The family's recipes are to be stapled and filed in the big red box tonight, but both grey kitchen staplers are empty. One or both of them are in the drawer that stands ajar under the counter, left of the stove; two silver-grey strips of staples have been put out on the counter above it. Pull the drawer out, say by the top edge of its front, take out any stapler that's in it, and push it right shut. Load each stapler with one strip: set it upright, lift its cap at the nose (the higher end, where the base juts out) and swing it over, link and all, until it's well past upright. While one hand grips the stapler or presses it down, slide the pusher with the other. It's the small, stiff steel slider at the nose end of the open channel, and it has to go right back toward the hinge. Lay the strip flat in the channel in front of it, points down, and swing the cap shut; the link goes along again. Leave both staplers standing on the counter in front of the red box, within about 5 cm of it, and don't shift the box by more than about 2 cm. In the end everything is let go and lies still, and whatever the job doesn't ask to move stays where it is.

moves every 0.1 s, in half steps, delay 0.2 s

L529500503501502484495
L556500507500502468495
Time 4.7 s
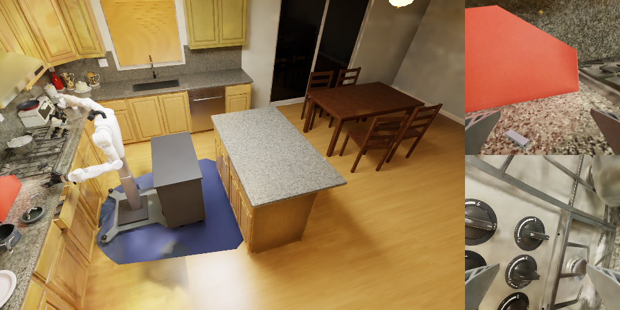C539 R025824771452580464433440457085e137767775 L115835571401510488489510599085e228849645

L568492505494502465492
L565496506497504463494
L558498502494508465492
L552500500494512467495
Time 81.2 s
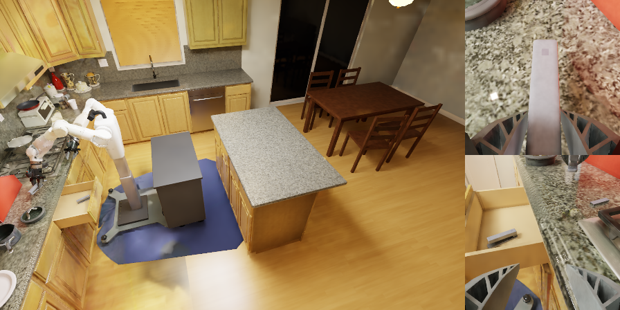C539 R122844653504550414400500496047e142772783 L101845561491583445401500517027e169740620

L454500448499512502490
L450500446499514502490
L455500450497512501490
L460518456497508501490
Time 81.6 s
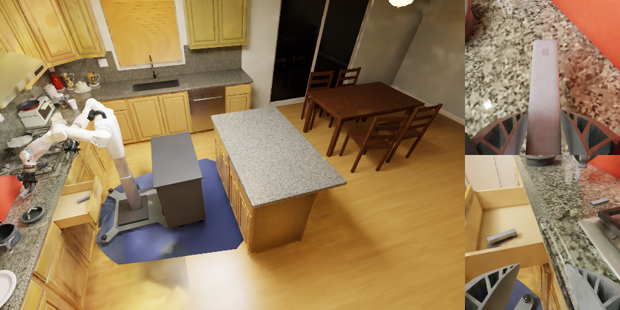C539 R122844653504550414400500496047e142772783 L091846551485583447404500527027e166748616

L454534460
L474526475
L475532479
L464542474
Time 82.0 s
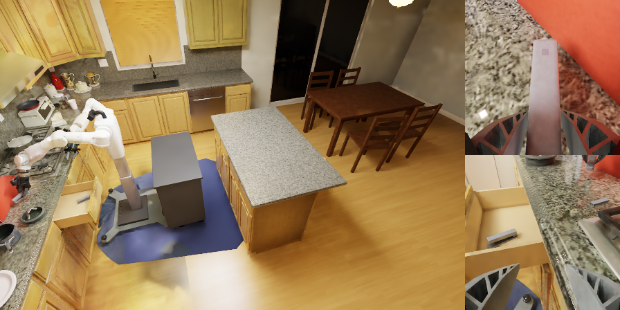C539 R122844653504550414400500496047e142772783 L085850544483583446405501531027e162759613

L476536482
L490520491
L491508495
L495508496502502501515
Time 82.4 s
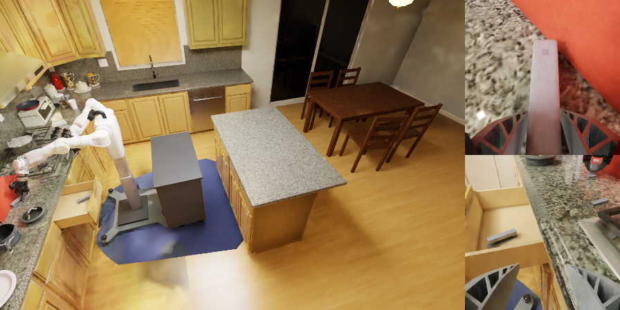C539 R122844653504550414400500496047e142772783 L080856540483583446405500531027e160775613

L498502499502502501515
L498500499500500500513
hold
hold
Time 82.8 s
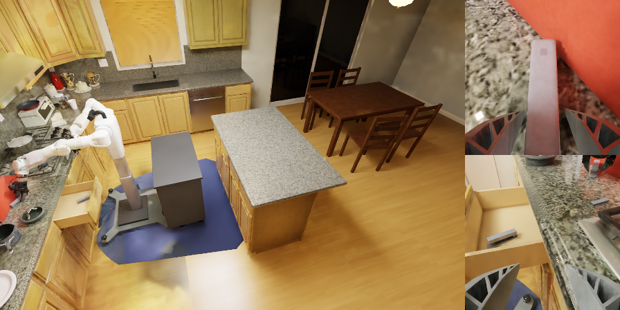C539 R122844653504550414400500496047e142772783 L079857540482583447405500531040e160778613

hold
hold
L504470514
L507438525
L506416527499500502505
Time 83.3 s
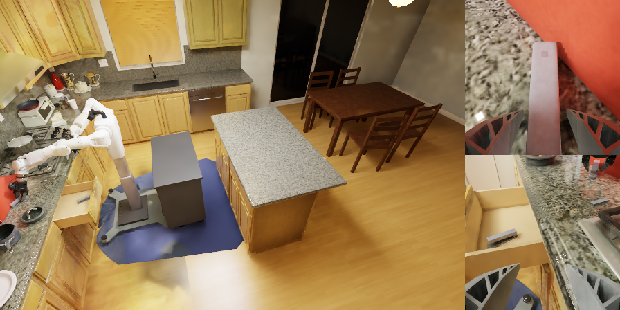C539 R122844653504550414400500496047e142772783 L080857541483583447405501531041e160774613

L508420528499500502505
L507454517
L501482503
L503500497
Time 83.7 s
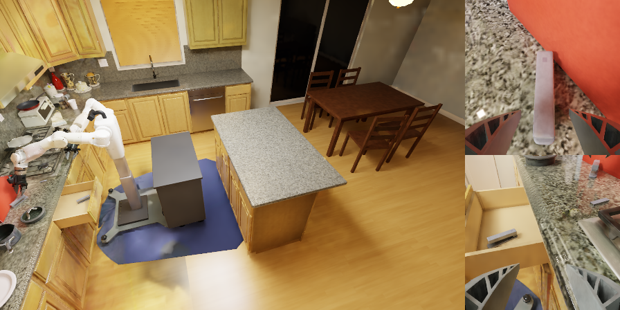C539 R122844653504550414400500496047e142772783 L080842546482583447405499531046e162759614

hold
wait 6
L528502511510488501500
L555502524520478502500
L566498529524474503500
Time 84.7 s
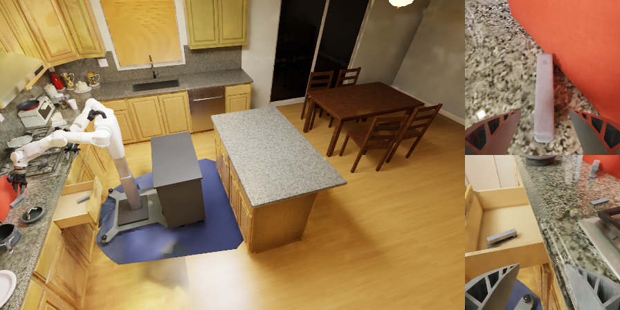C539 R122844653504550414400500496047e142771783 L082842547483583448404499530046e163756614

L565500533524474503500
L565502533523474505500
L565500533523476507500
L565500533522476509500
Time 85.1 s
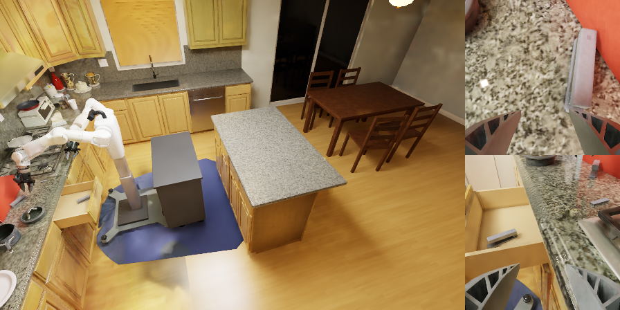C539 R122844653504550414400500496047e142771783 L097843553491591460401493508046e171746610

L565500533522476509500
L565500533522476509500
L566500531522476511500
L566500531521476513500
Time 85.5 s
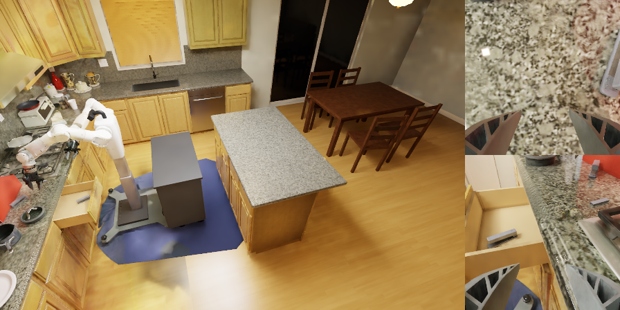C539 R122844653504550414400500496047e142771783 L110843559491596474401487489046e182737604

L567500532519476512500
L567500532519476514500
L566500531519478514500
L567500532518478516500
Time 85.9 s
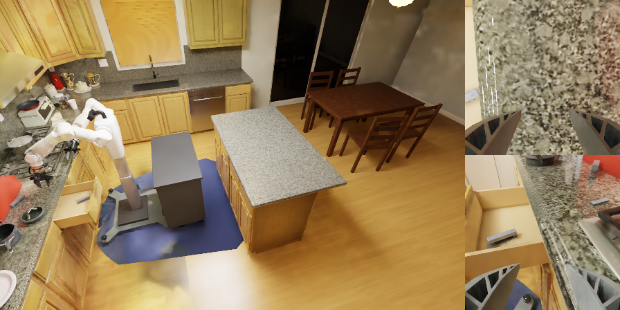C539 R122844653504550414400500496047e142771783 L124843565485598485407481470046e197730599

L565500533518478516500
L541500522521444513500
L512500508524408510500
L498498506524400510500
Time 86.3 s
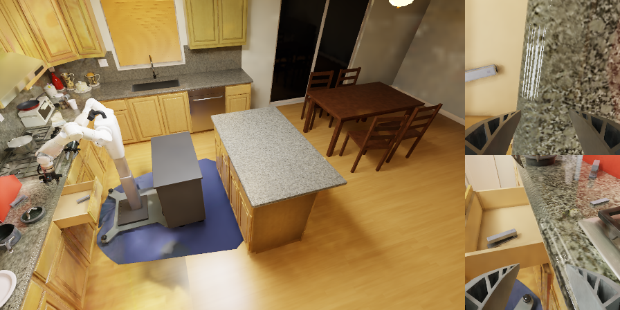C539 R122844653504550414400500496047e142771783 L135844570478597492416477450046e212728594

L496498507524402510500
L522508517518434504500
L547516530511464499500
L552518527508476496500
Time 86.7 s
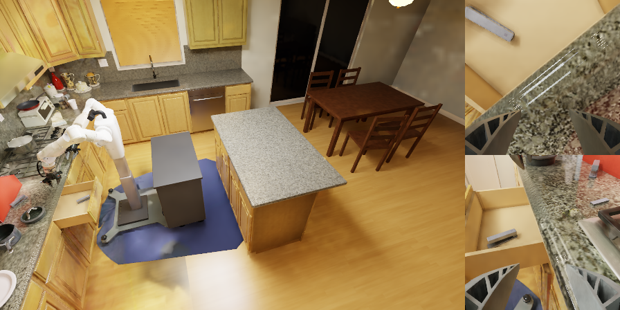C539 R122844653504550414400500496047e142771783 L138844570478597492474487404046e219731590

L553524525508476496500e520486510
L557528525508472496500e516484516
L551524518504478495500
L539534517504476495500
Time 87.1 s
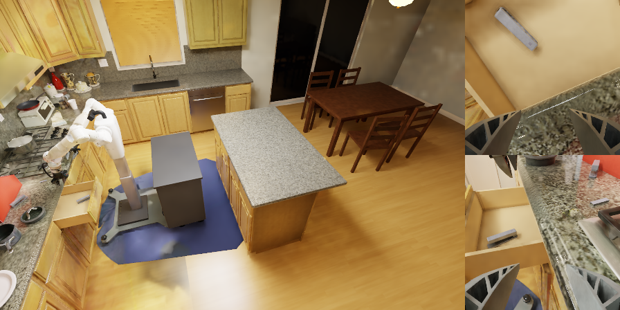C539 R122844653504550414400500496047e142771783 L149850576482598494494493400046e224731590

L534550517506468494500
L527540513506480495500
L517546507504482495500
L507562504504474493500
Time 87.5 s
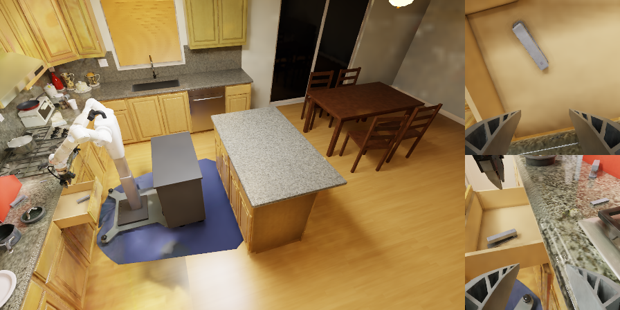C539 R122844653504550414400500496047e142771783 L156857578486599494511496401046e223731590

L508556507504478493500
L503556503504478495500
L499564502504474493500
L503558503504478493500
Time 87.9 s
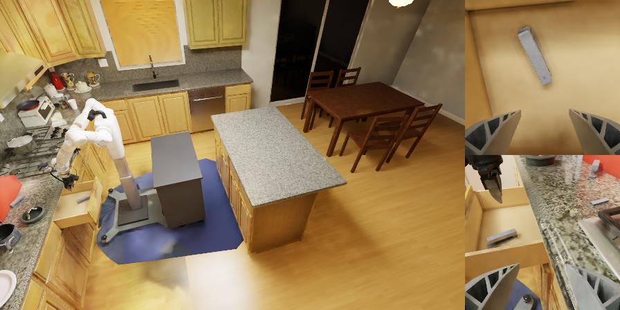C539 R122844653504550414400500496047e142771783 L157868578491599494528497404046e216736586

L501558503504478495500
L501560503504474495500
L503558503504478495500
L501532503503488497500e490530486
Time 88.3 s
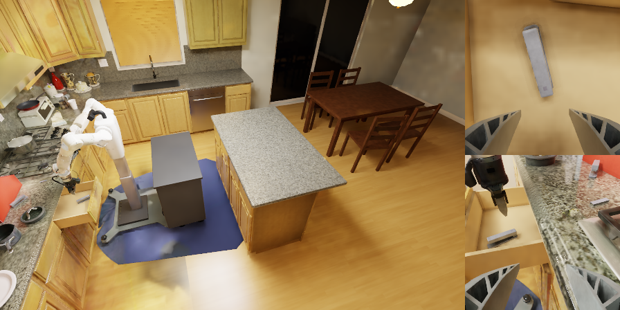C539 R122844653504550414400500496047e142771783 L157879579495600496543498410046e209742584

L501526503503490497500e495526488
L497526503503488499500
L499528502503490499500
L499522502503492499500
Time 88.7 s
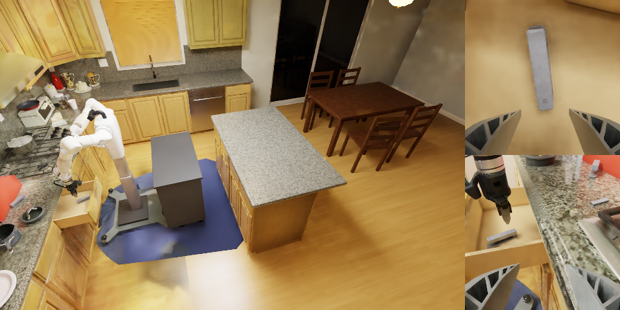C539 R122844653504550414400500496047e142771783 L158887579498600498552499415046e206749581

L499518502503492499500
L499514502503492499500
L498514499501494498500
L498514499500494500500
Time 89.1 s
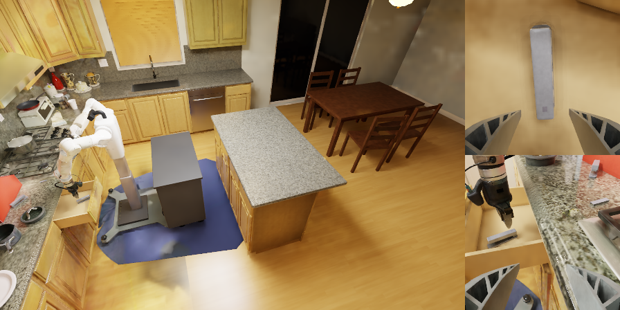C539 R122844653504550414400500496047e142771783 L158891579499600499557500418046e203752580

L497514501502494501500
L499508502
hold
hold
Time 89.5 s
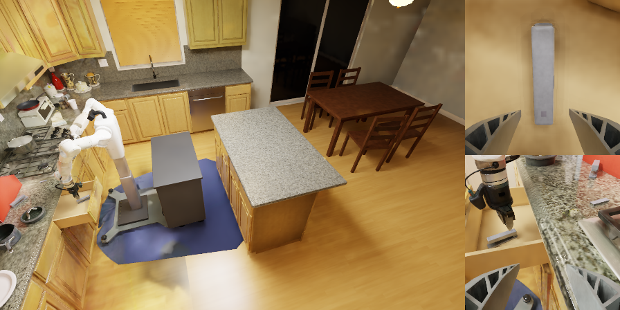C539 R122844653504550414400500496047e142771783 L158894579500600500561500420046e202754580

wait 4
L515522513
L530544524
L533542527
L520540517501500498500
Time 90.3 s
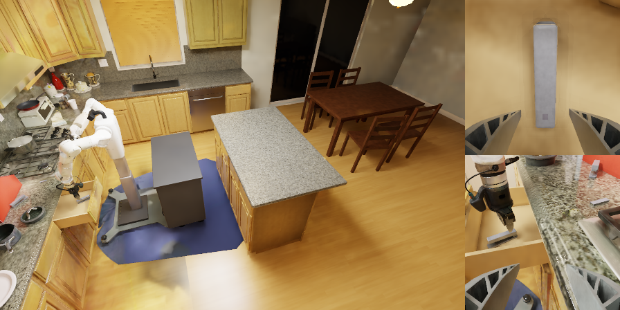C539 R122844653504550414400500496047e142771783 L160899581499600500561500421046e201756580

L508542509
L507534504
L501520503
L498514499
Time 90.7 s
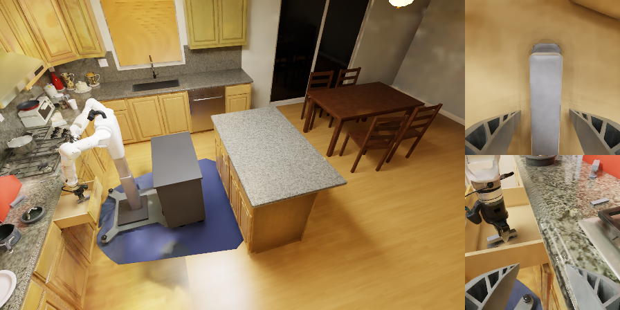C539 R122844653504550414400500496047e142771783 L163906584500600500562500421046e199761579

L499508497500500500460
L499502497498500499460
L497500501500500500469
L499500502500500500474
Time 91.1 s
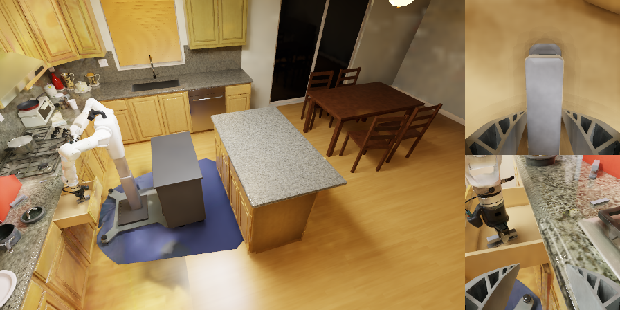C539 R122844653504550414400500496047e142771783 L163908583500600500562500421027e198762579

L499500502500500500474
L500500500500500500474
L500476500
L500452500
L498464499
L498488499
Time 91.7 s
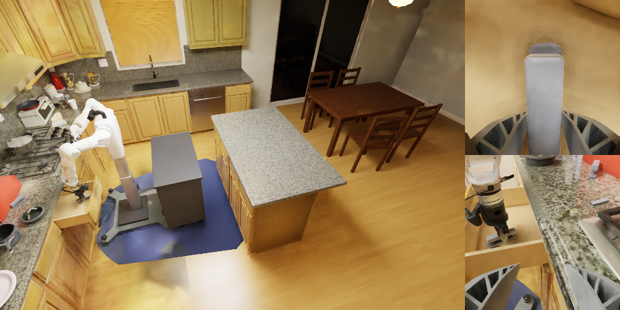C539 R122844653504550414400500496047e142771783 L163905584500600500562500421027e199761579

hold
hold
hold
L501462498499486504490
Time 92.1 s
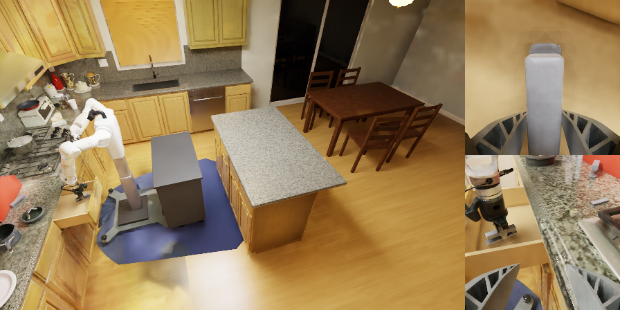C539 R122844653504550414400500496047e142771783 L162902584500600500562500421027e202758579

L500424500498472506490
L496408501497468510490
L496408501495468509490
L497410501496468507490
L496408501495468509490e574462513
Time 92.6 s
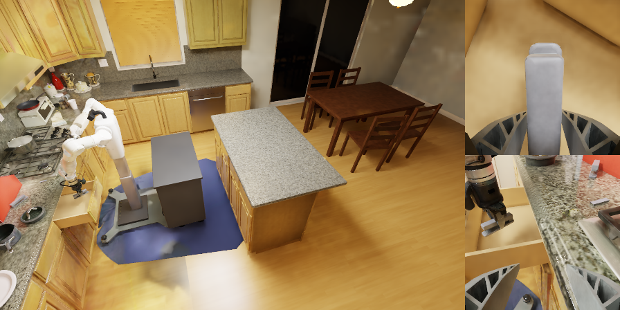C539 R122844653504550414400500496047e142771783 L163886583496600497578501437027e214749580

L497408497493468508490e572464517
L495408503495468509490
L494408500494470506490
L493410496494468506490
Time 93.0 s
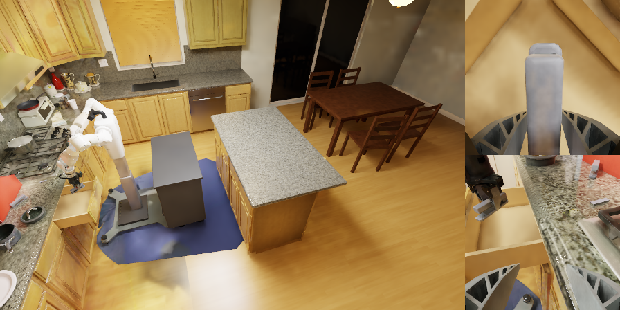C539 R122844653504550414400500496047e142771783 L163867584492599492590504458027e226740583

L477424495496468505490
L464438495497470501490
L439460493503472499490e464510488
L427480493505474497490e439520481
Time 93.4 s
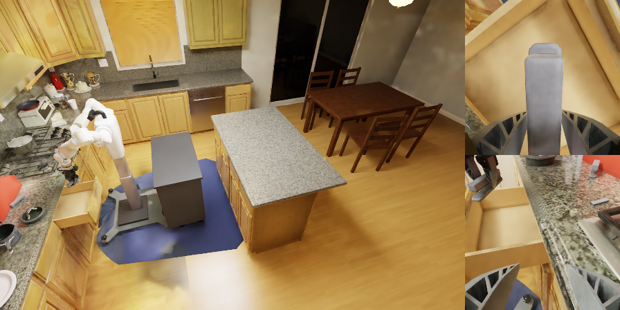C539 R122844653504550414400500496047e142771783 L160852583493599488598505480027e229735587

L436492496506480500490
L438498497507484498490
L433502493508480496490
L423502492508478496490
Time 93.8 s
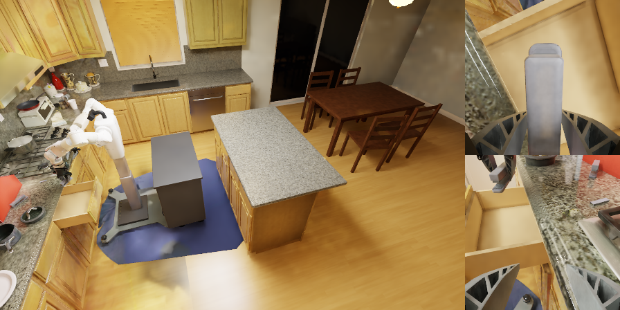C539 R122844653504550414400500496047e142771783 L149849583496600492600503495027e220737586

L425506493507480498490
L425512493507482498490
L439512495507486498490
L443524494502494501490
